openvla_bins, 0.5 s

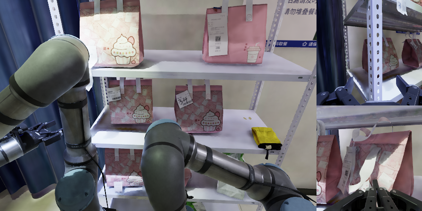R 80 422 1019, -10 -46 88, 99 -4 9, 1. L -422 85 806, 56 -38 73, 83 26 -50, 88. Camera 966, 0 -89 -47

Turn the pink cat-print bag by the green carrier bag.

146 124 136 128 128 128 0 128 128 128 128 128 128 255
